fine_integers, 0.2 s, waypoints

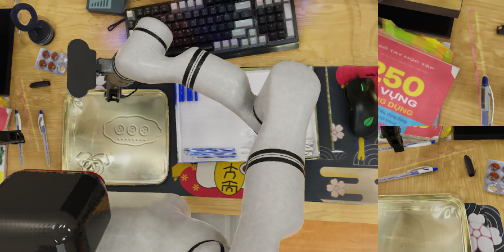R 300 104 54, -1 51 -86, 100 2 0, 30. L 178 330 44, 0 0 -100, 17 -99 0, 8. Camera 141 -208 854, 8 16 -98, 1 -99 -16
30018,10432,5436,-18998,-19303,-5198,2952,17777,33036,4439,-31272,-2652,59,782

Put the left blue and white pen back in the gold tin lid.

30041,9512,5929,-19088,-19398,-5173,3035,17831,32348,4460,-31311,-2572,39,0
